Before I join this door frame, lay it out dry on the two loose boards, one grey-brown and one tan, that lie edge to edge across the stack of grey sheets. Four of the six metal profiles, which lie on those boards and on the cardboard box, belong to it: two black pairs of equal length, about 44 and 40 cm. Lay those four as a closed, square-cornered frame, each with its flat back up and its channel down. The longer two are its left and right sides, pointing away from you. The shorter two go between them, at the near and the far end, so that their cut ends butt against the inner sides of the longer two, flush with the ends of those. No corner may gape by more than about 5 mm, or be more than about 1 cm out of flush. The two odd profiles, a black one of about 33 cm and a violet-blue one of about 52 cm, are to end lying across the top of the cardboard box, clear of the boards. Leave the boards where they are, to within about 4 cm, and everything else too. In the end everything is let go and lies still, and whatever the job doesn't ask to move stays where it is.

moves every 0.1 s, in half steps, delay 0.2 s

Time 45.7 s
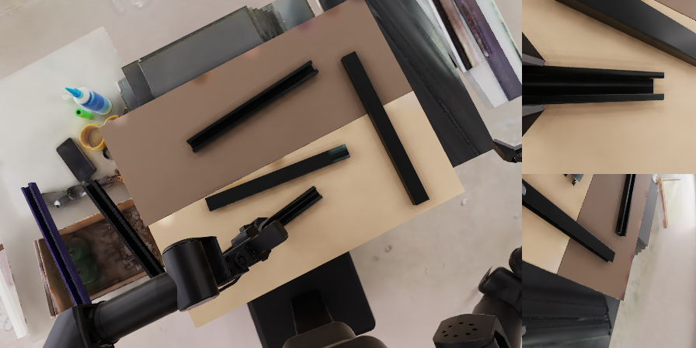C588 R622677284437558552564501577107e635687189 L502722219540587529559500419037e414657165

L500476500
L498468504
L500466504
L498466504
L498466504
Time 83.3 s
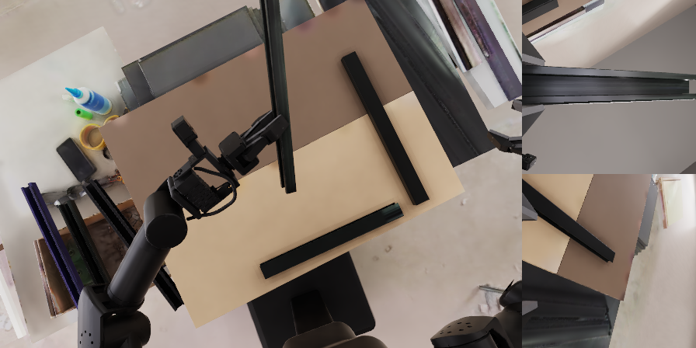C588 R622677284437558552564501577075e642681183 L504659280573493568526411462037e424673167

L448490458469488472490e482520436
L456496458472492476490e486514442
L466500461475494480490e486510449
L476506464476496485490e489506458
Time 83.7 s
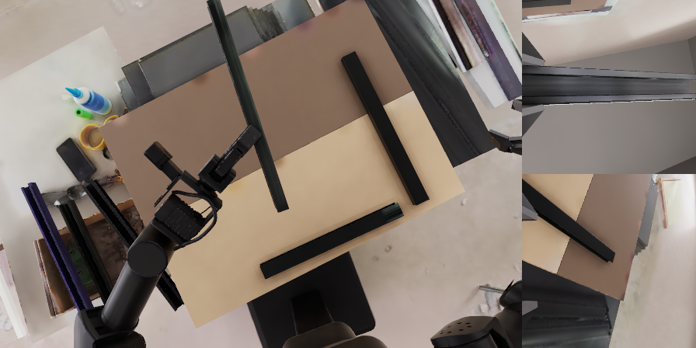C588 R622677284437558552564501577075e642681183 L493655272565495575509402485037e420677156

L483506468481498490490e491504466
L488504475488500493490e495504475
L493502487494500494490e497502485
L498502495e499502493
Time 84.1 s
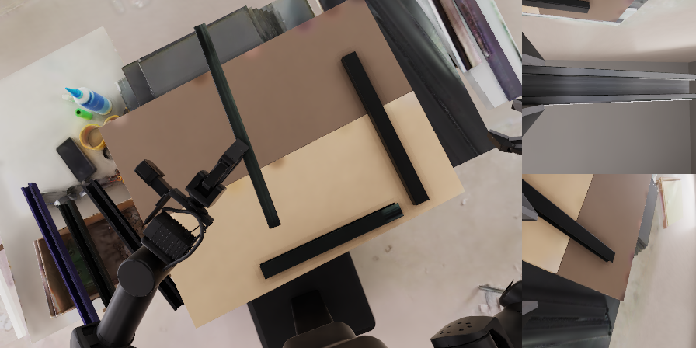C588 R622677284437558552564501577075e642681183 L489656265564500577501400499037e418678148

hold
hold
hold
hold
